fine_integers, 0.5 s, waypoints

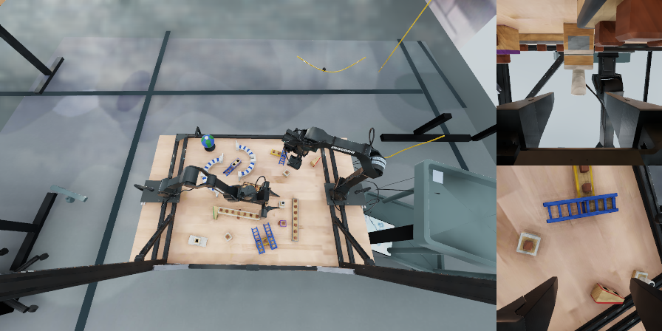R 173 -225 186, 30 -5 -95, 85 -44 29, 54. L -57 -126 77, -10 -97 -22, 99 -10 0, 54. Camera -290 22 1046, 41 1 -91, 2 -100 0
17301,-22517,18573,24843,15403,3431,5445,-5667,-12564,7742,14558,13166,-11664,5434

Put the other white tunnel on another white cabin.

29117,-33666,10940,26170,12788,-2983,5534,-5671,-12604,7797,14559,13146,-11687,5443
